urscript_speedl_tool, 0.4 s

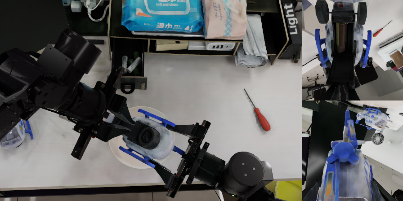R 41 677 249, -88 3 47, -44 31 -84, 68. L -13 588 246, 63 77 -2, 41 -32 85, 10. Camera 849, 4 89 45, 100 -5 0

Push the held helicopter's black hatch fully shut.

speedl(in_tool([-0.006, 0.001, -0.001, -0.01, -0.02, -0.01]), a=5) # right
rq_move(172) # right
speedl(in_tool([0.115, 0.001, 0.031, 0.00, 0.10, 0.00]), a=5) # left
rq_move(227) # left
